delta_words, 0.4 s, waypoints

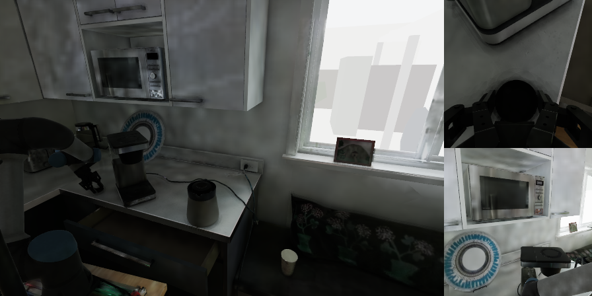R -741 662 1118, 50 87 -1, -4 1 -100, 55. Camera 868, 0 35 94, 100 1 0

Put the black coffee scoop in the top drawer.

R left 1 up 33 near 1 tipnear 1 close 40
